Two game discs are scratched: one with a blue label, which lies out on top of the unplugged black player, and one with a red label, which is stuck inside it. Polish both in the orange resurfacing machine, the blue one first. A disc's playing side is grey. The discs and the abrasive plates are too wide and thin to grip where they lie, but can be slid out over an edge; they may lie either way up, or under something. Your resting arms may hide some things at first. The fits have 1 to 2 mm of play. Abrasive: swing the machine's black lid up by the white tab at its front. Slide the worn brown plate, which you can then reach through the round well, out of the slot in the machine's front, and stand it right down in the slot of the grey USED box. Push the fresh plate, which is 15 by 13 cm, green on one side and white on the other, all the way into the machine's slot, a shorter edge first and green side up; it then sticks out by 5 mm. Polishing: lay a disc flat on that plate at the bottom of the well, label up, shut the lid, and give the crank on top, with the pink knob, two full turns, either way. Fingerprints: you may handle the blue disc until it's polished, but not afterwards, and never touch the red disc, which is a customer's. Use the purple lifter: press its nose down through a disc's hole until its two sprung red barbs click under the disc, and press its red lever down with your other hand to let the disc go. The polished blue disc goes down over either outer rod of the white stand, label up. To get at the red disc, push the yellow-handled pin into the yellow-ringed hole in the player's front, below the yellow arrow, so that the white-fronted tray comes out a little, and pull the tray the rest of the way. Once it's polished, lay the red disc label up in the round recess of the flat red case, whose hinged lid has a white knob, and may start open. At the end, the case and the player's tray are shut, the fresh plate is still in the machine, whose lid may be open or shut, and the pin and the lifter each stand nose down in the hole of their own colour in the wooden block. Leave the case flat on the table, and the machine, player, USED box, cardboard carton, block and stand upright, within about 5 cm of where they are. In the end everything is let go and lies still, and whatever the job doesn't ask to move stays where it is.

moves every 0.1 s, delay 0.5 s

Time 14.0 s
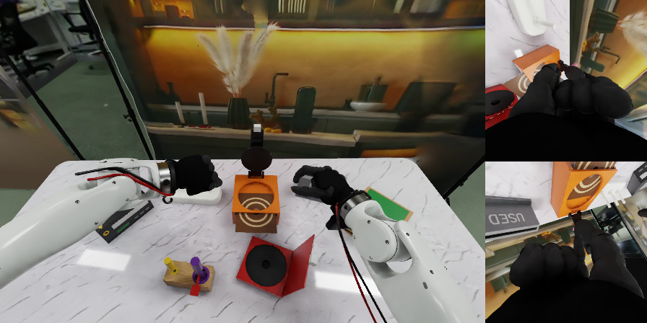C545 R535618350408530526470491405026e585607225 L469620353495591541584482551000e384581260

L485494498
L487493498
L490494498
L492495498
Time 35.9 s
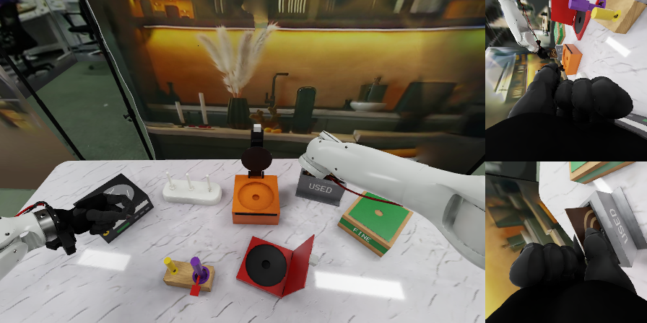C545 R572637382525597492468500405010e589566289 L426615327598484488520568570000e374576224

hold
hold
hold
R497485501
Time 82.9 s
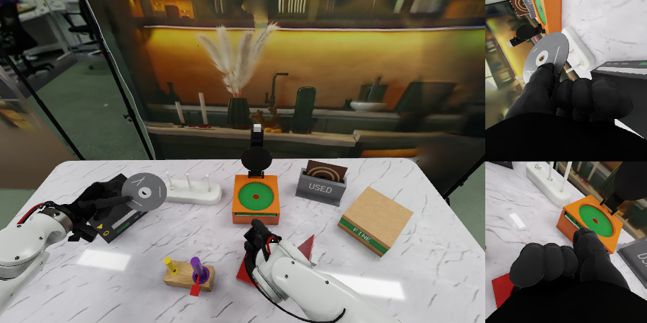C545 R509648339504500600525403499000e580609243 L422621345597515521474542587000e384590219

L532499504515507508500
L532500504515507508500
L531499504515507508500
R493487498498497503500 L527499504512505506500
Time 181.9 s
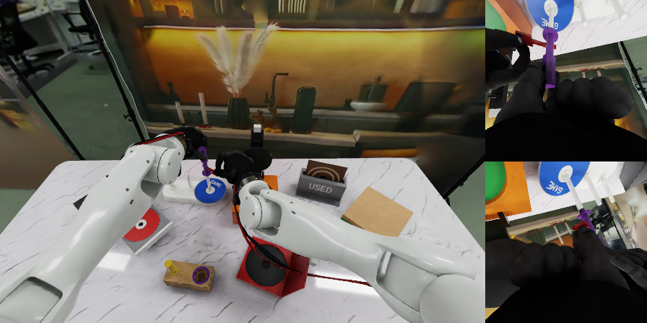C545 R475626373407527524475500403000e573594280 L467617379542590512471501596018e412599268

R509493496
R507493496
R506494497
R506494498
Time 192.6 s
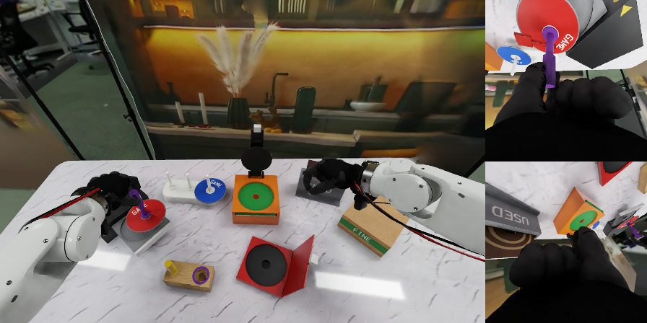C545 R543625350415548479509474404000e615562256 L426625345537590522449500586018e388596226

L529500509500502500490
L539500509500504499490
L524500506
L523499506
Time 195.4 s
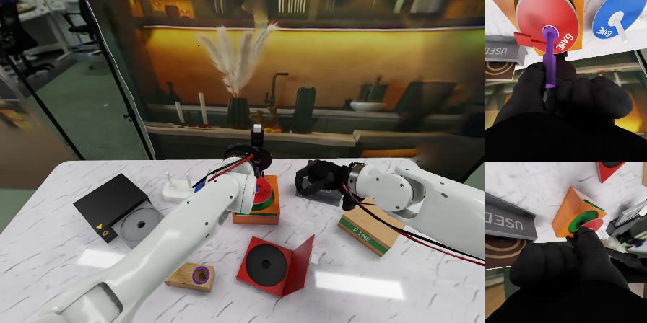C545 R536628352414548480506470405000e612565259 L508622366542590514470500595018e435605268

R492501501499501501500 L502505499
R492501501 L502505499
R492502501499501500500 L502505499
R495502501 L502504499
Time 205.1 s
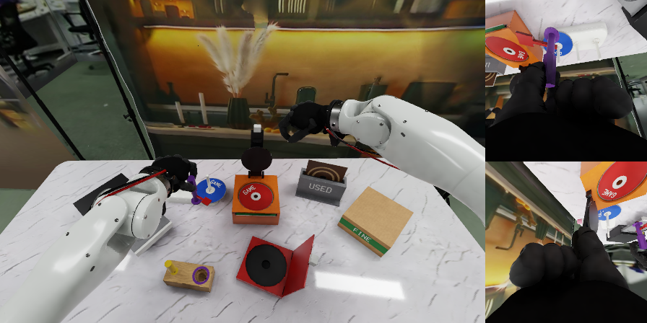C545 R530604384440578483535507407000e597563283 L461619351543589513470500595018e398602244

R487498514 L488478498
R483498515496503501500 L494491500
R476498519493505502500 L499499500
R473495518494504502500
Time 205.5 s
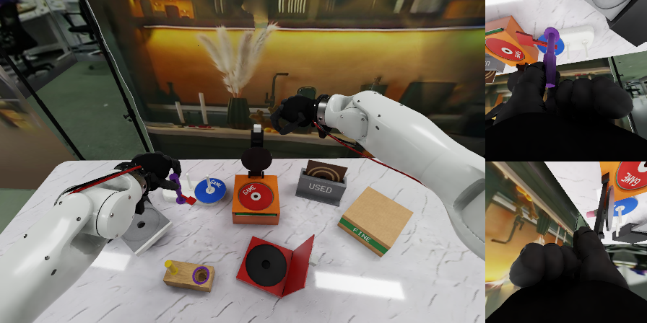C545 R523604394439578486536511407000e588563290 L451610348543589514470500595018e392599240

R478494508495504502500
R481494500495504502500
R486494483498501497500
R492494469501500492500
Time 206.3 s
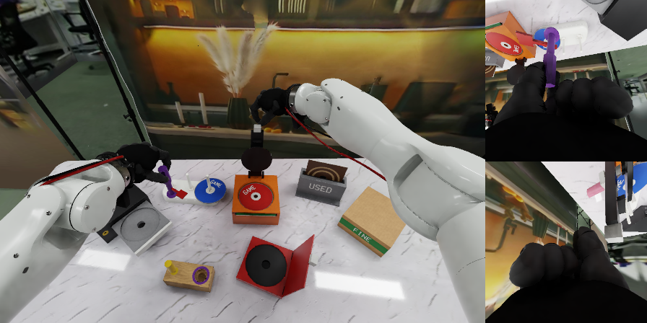C545 R507602400436575483526500404000e575562297 L448605348543589514470499595018e390596240

R495504468502499491500
R497507466503499489500
R497507469502498491500
R497510470502499491500
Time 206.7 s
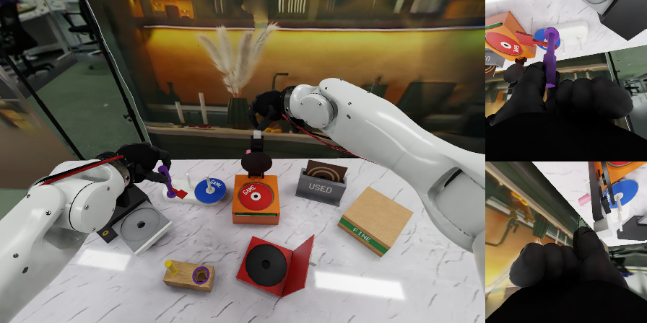C545 R507601387446583486526501403000e585561292 L448605348543589514470499595018e390596240

R498512468503500489500
R496512471502499491500
R496514472502498491500
R499517471502499489500
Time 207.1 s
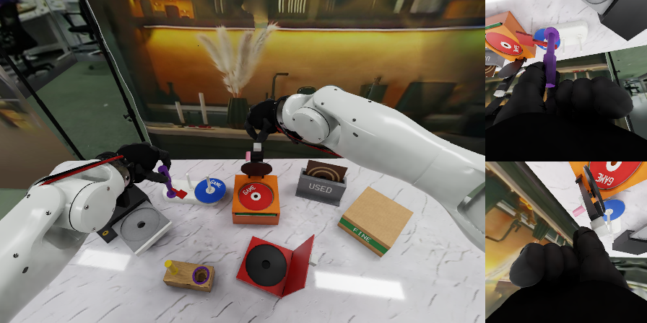C545 R506603375457590488527500404000e591560288 L448605348543589514470499595018e390596240

R498516474501499491500
R498518476502499491500
R499523475503500489500
R497522476502499491500
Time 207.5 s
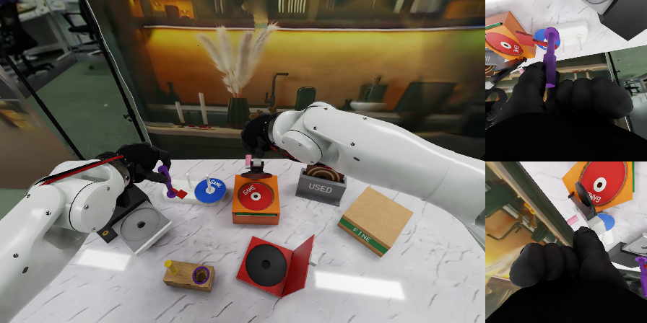C545 R506608364470595493526501404000e594560287 L448605348543589514470499595018e390596240

R496524478501499491500
R498528478502500489500
R497526479501499490500
R498529481501499490500
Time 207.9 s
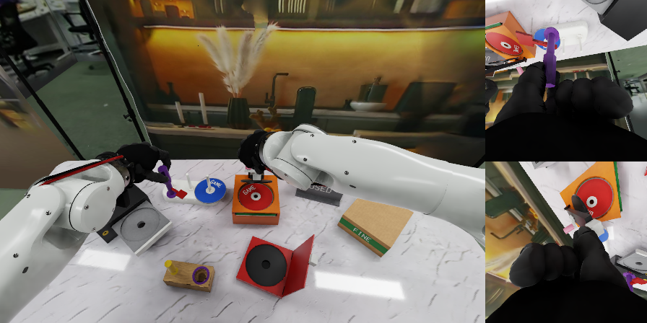C545 R506615355485599497526501403000e593560287 L448605348543589514470499595018e390596240

R499532484503499489500
R499530484501499491500
R499530487501500491500
R500531490502500489500
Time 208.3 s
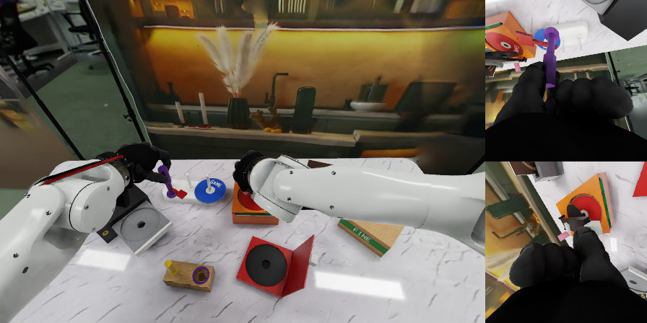C545 R506625347498600500526500404000e590562289 L448605348543589514470499595018e390596240

R500522491500499493500
R500515495500500496500
R501513499502500495500
R500517496501500494500
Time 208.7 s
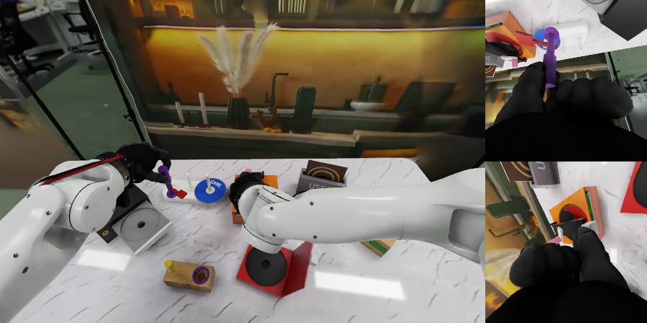C545 R505635342511599504526501404000e584565292 L448605348543589514470499595018e390596240

R501517496501500495500
R500510498500500497500
R501504499
R501495500
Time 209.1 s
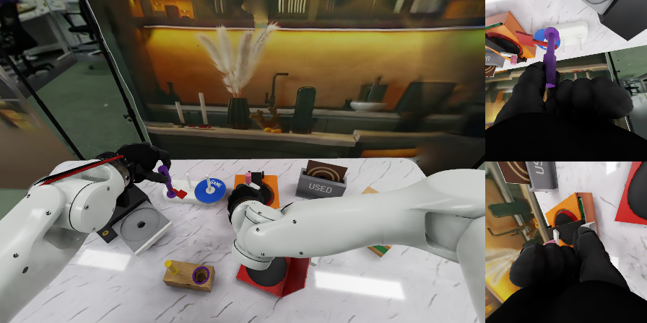C545 R505642340520598506527500404000e579568294 L448605348543589514470499595018e390596240

R501490500
R500487502
R500488502
R500490502
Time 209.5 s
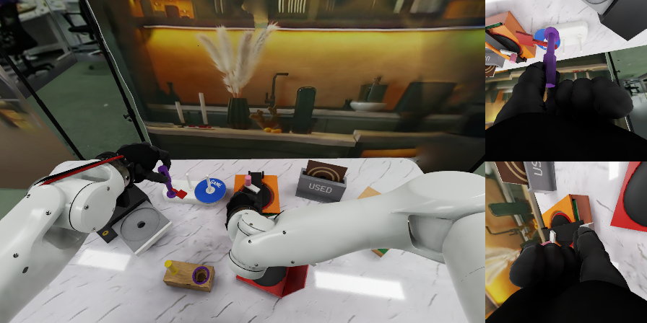C545 R505647339524597506527500404000e576570295 L448605348543589514470499595018e390596240

R500491502
R500491502
R500491501
R500494501
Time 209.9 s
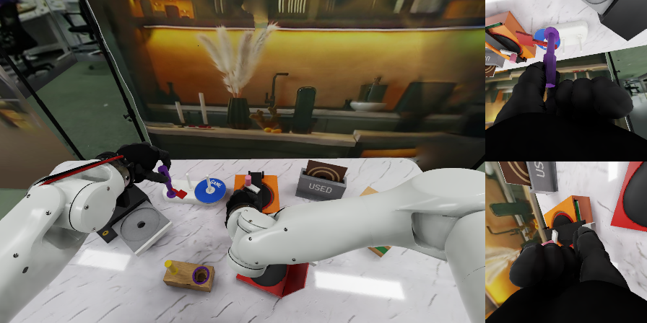C545 R506643338525597506527499404000e576568295 L448605348543589514470499595018e390596240

R500496502
R501498501
R501498501
R501499501
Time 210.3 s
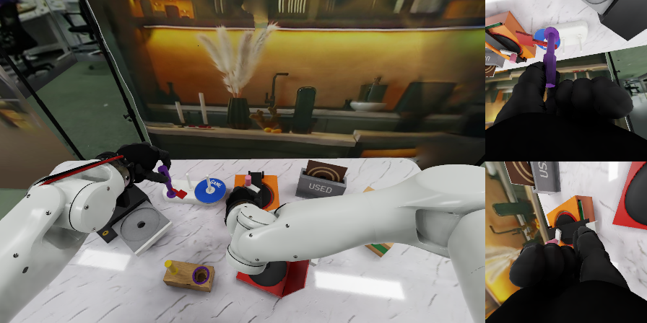C545 R505640338525597506527499404000e577567295 L448605348543589514470499595018e390596240

R501499502
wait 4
R499481513500506506500
R499463526500511512500
R497460535502514515514
R498469534502514514510
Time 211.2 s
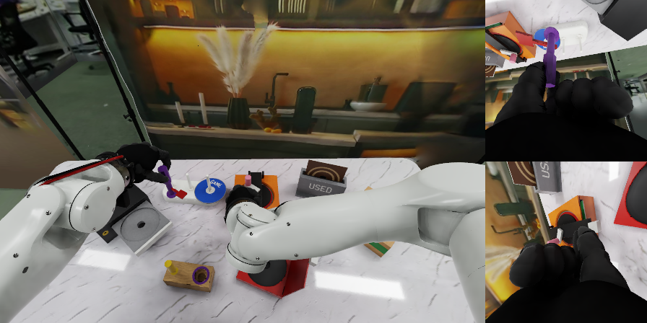C545 R505639338525597506527499404000e577566295 L448605348543589514470499595018e390596240

R498484532501514514525
R499493533501514515520
R499503530500514514521
R498507530499514514513
R497511528499513514506
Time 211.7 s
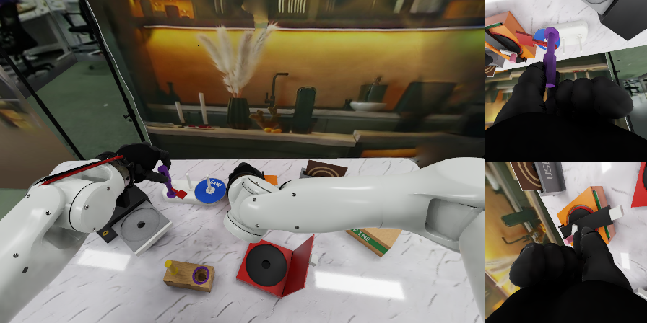C545 R505627349508600503509502400008e579564295 L448605348543589514470499595018e390596240

R499513528500513513500
R497519518499509508500
R495523509499504504500
R492525502e489522494
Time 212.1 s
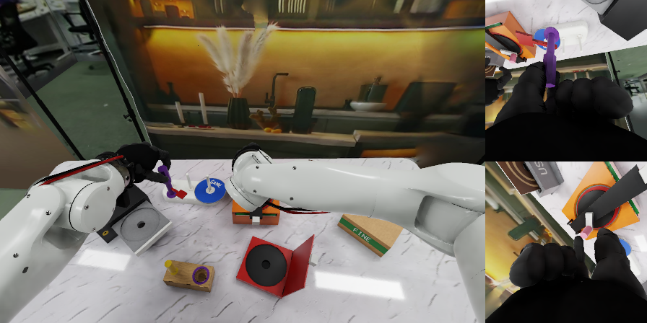C545 R504625363487599504488503401037e577567295 L448605348543589514470499595018e390596240

R493526500e489522493
R495518497
R498507497
R499501499500500500487
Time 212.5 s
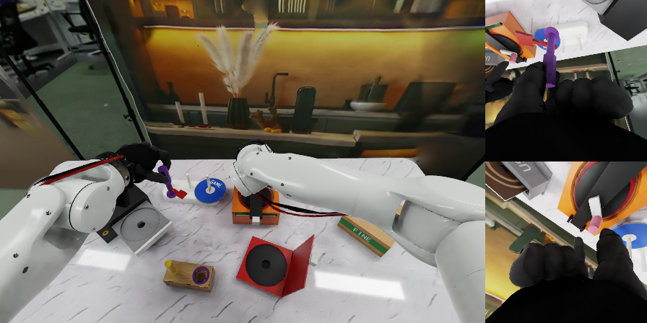C545 R503631372475597507476501403037e573574294 L448605348543589514470499595018e390596240

R499500500500500500487
hold
R498501499
hold
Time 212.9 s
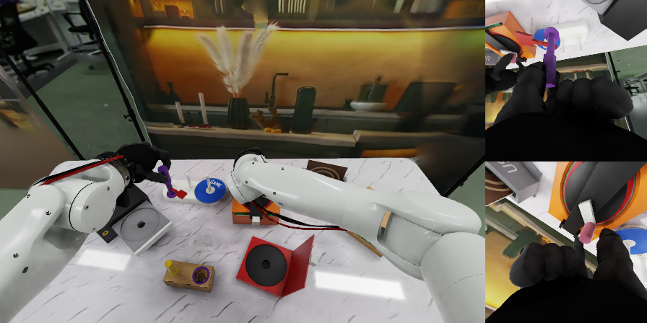C545 R502638372475597506475500403037e570579292 L448605348543589514470499595018e390596240

hold
R500501500500500500487
R500501500500500500487
hold
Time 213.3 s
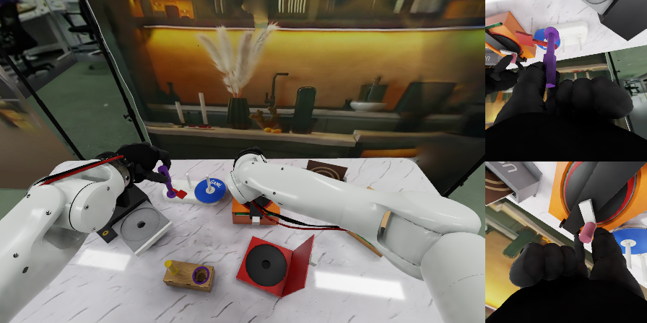C545 R501638372475597506476500403027e570579292 L448605348543589514470499595018e390596240

hold
hold
hold
hold
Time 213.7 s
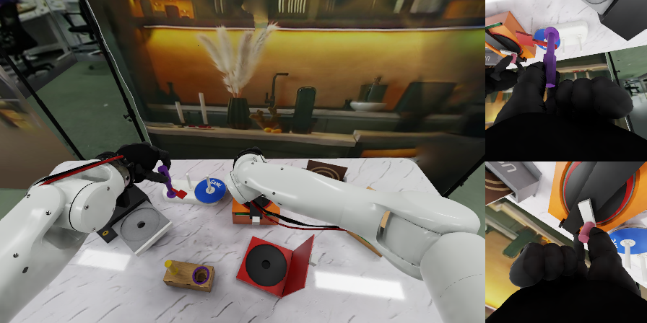C545 R501638372475597506475500403017e570579292 L448605348543589514470499595018e390596240

hold
R496500492
R492500484
R494500478
R499500477
R506500478e514508490
R510500480e516510487
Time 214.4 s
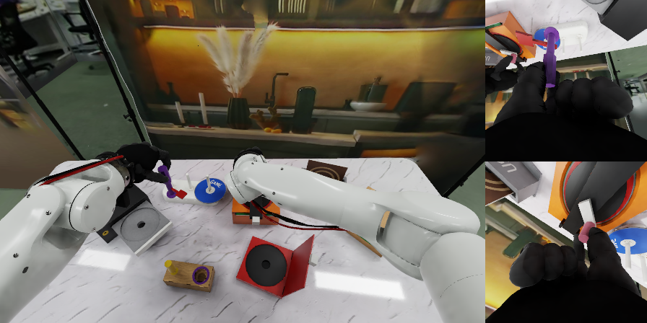C545 R501638371475597507475501403017e570579292 L448605348543589514470499595018e390596240

R515500484
R519500488
R522500494
R523500499e517506485
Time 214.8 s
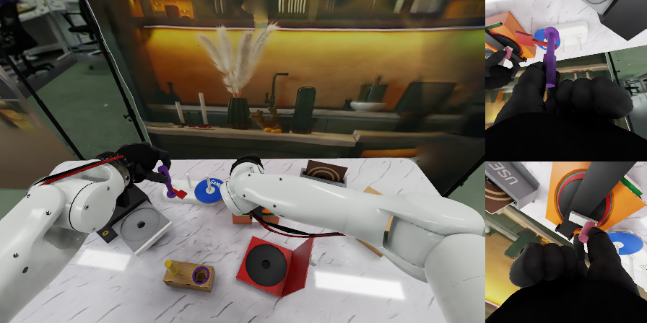C545 R500638362476597507476501403017e573580290 L448605348543589514470499595018e390596240

R522500505e513508486
R521500510
R517500516
R514500520
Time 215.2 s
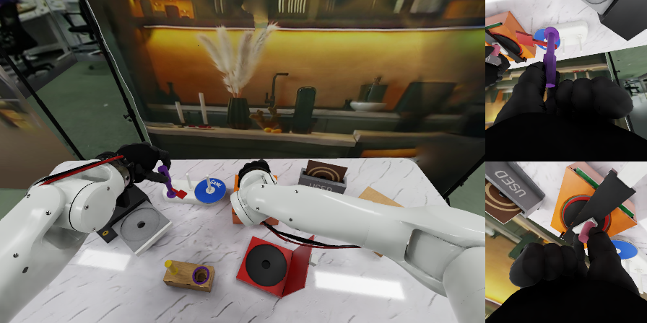C545 R507638358475597507476500403017e580582286 L448605348543589514470499595018e390596240

R506500521
R501500522
R494500520
R489500518
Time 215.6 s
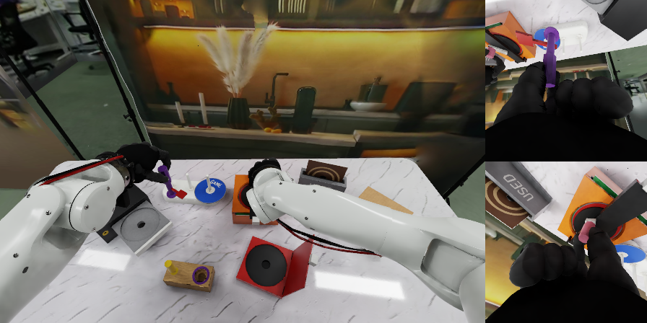C545 R515638362475597506476500403017e583583283 L448605348543589514470499595018e390596240

R484500514
R481500511
R479500504
R479500500
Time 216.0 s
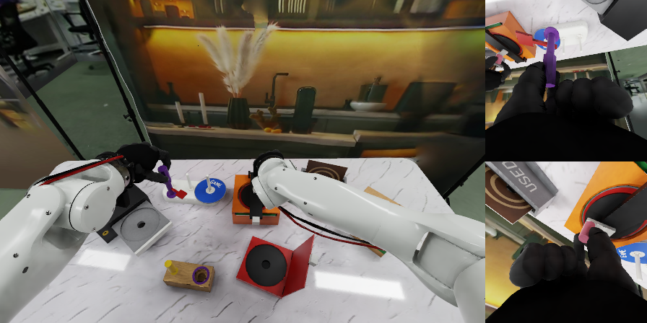C545 R515638370475597507475501403017e580583285 L448605348543589514470499595018e390596240

R480500493
R481500488
R485500483
R488500480
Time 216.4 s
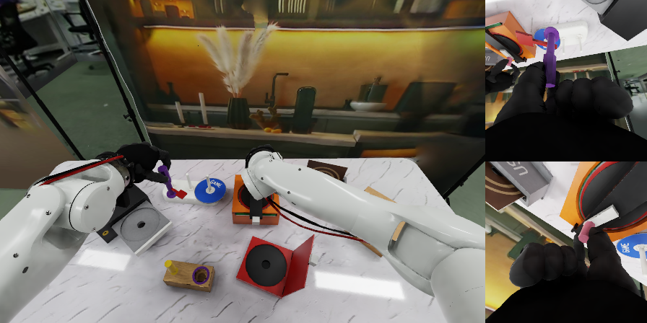C545 R508638375475597507475501403017e573583288 L448605348543589514470499595018e390596240

R495500479
R500500477
R506500478
R510500480e515508487
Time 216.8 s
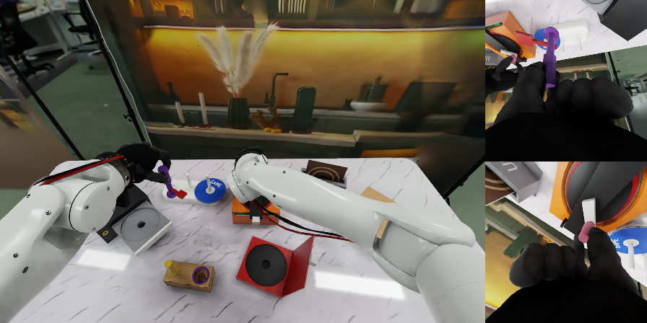C545 R501638371475597507475500403017e570584289 L448605348543589514470499595018e390596240

R516500484e517509485
R519500488
R521500494
R522500499
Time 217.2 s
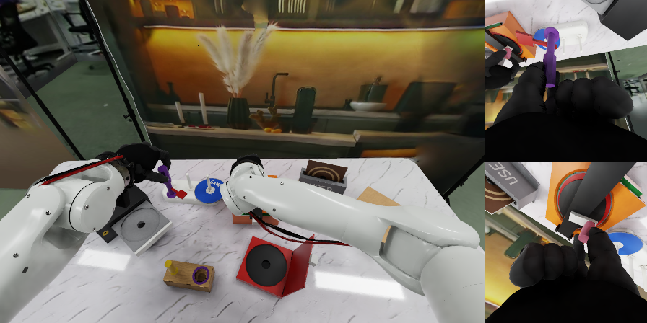C545 R500638362475597507475500403017e572585288 L448605348543589514470499595018e390596240

R522500505
R521500510e509502492
R517500516e503503495
R514500520
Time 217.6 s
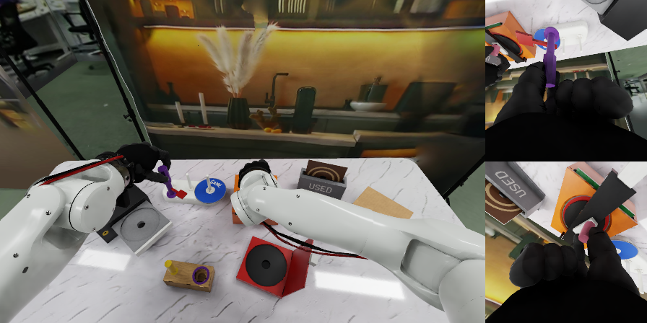C545 R507638358475597507476501403017e579586283 L448605348543589514470499595018e390596240

R506500521
R501500521
R494500520
R490500519
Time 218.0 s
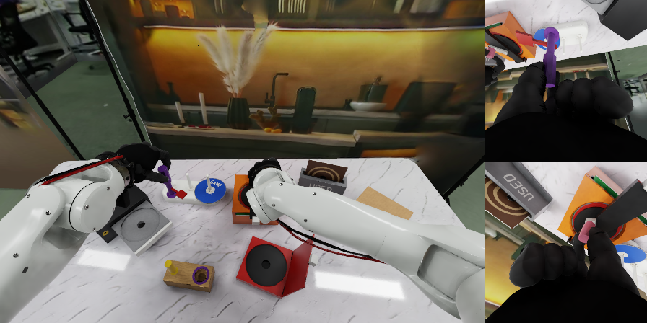C545 R515638362475597506476500403017e582586281 L448605348543589514470499595018e390596240

R484500515
R481500511
R479500504
R479500499
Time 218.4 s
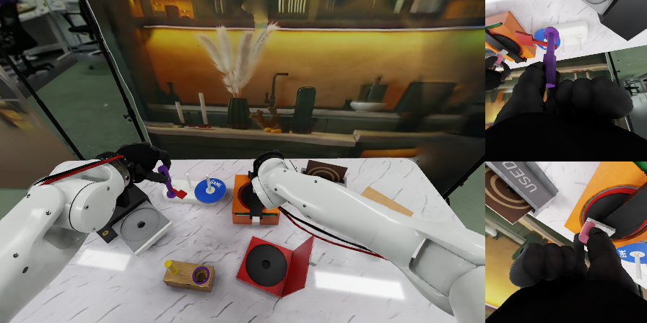C545 R515638370475597507475501403017e579586283 L448605348543589514470499595018e390596240

R480500493
R481500489
R489500491
R493500490
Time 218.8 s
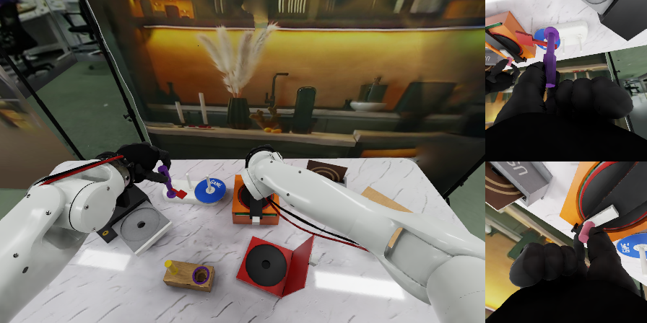C545 R508638375475597507475501403017e572586286 L448605348543589514470499595018e390596240

R494500488
R495500488
R497500491
R498500492
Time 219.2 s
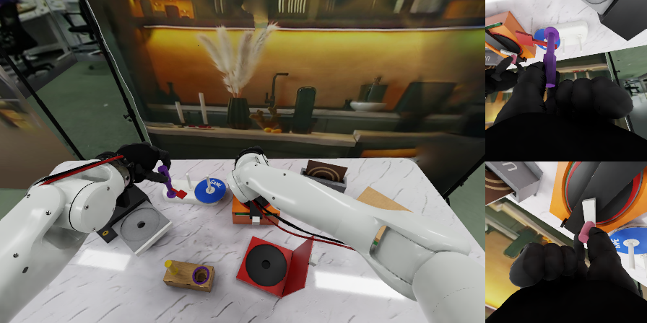C545 R502638372475597507475500403017e568587288 L448605348543589514470499595018e390596240

R500500492
R500500492
R501500492
R501500492
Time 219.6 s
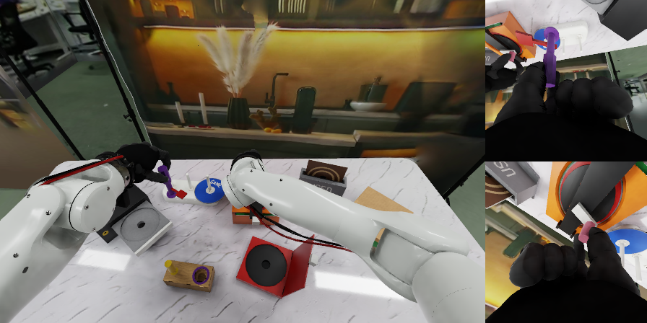C545 R500638368475597507475500403017e568587287 L448605348543589514470499595018e390596240

R501500495
R500500498
hold
hold
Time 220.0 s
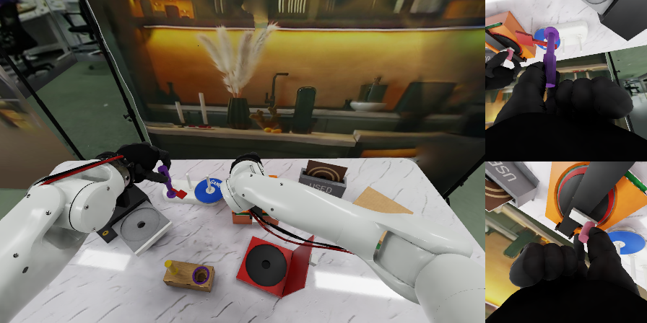C545 R499638365475597507475500403017e569587287 L448605348543589514470499595018e390596240

R500500499500500500513
R500500499500500500513
R500500499500500500505
hold
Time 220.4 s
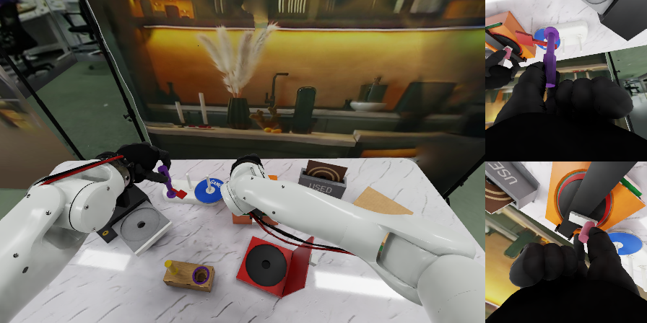C545 R500638364475597507475500403017e570588286 L448605348543589514470499595018e390596240

hold
hold
R501499500500500500515
R501499500500500500515
R500500501500500500507
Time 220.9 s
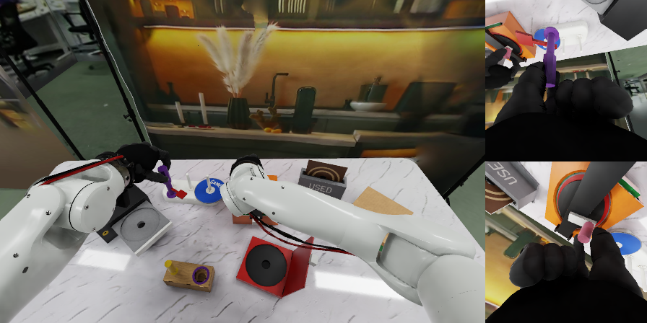C545 R499638364475597507475500403023e570588286 L448605348543589514470499595018e390596240

hold
hold
hold
R505487497
R510475494502500500500
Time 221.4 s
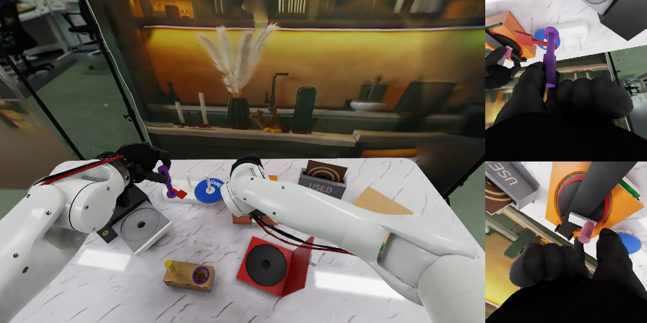C545 R500638364475597507475500403037e571587286 L448605348543589514470499595018e390596240

R518480487508499500500
R522493478511498499500
R523506471509497498500
R520508470509497497500e526513469
R521508469510497496500e523515465
R518511469507498497500
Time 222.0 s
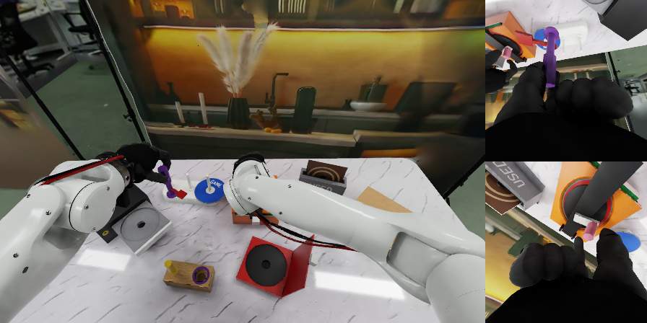C545 R504631362475596512475506403037e576586284 L448605348543589514470499595018e390596240

R512511470507498492500
R507511469508497487500
R499514467505496485500e495520479
R495515470503496483500e488525478
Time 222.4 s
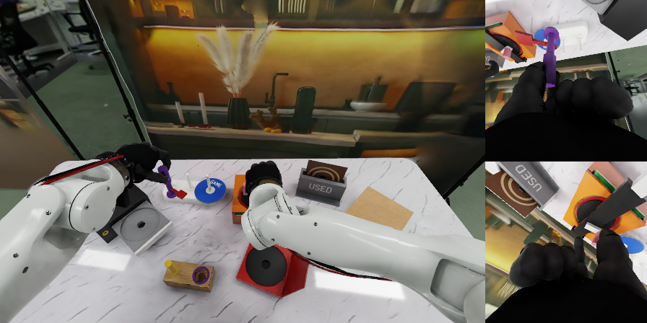C545 R513632352479594527480523405037e587588276 L448605348543589514470499595018e390596240

R492515470503498483500
R492513472503498483500
R491515473502496483505
R492514476502495483505e487518479
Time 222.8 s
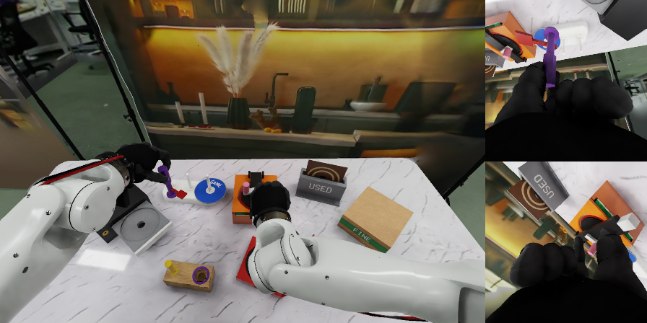C545 R517634341494592539489538408037e589593268 L448605348543589514470499595018e390596240

R493515479500494483500e489517477
R494517480498494484500
R493516486496492485500
R491517489494490485500
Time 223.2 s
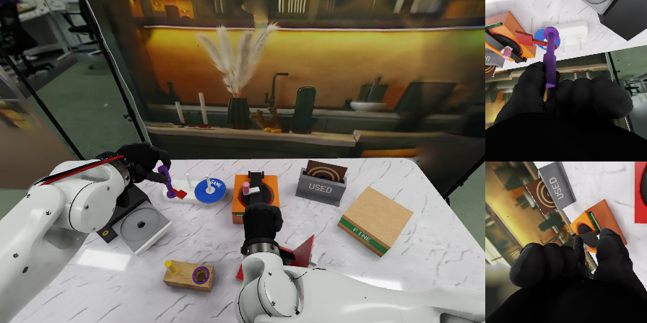C545 R514638331515588545504545411039e584600262 L448605348543589514470499595018e390596240

R492514493494489486500e500503494
R492514494494489486500e501502494
R499520500495493491500
R503523509497495494500
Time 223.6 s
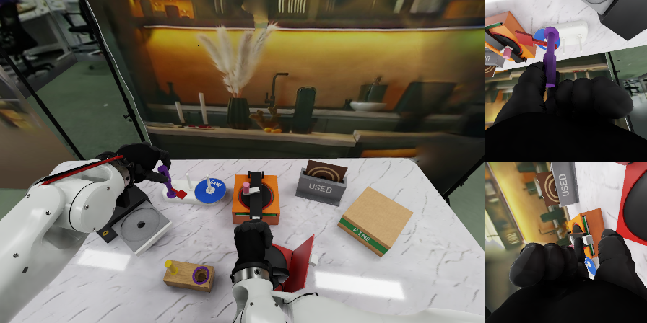C545 R511644323532583546523540412041e581605257 L448605348543589514470499595018e390596240

R509516520499498496500
R512509526
R513500528
R512495526
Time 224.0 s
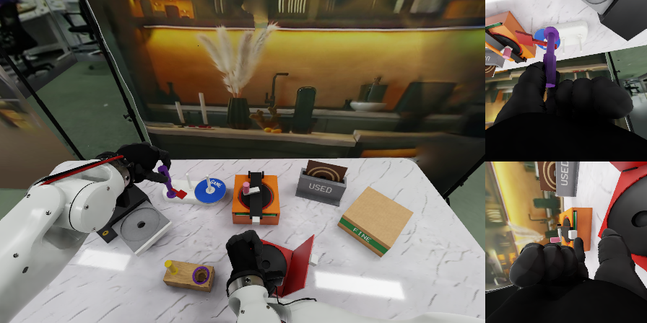C545 R508650321539580545543527414041e581605256 L448605348543589514470499595018e390596240

R508485516
R504478507
R501466504
R501456506
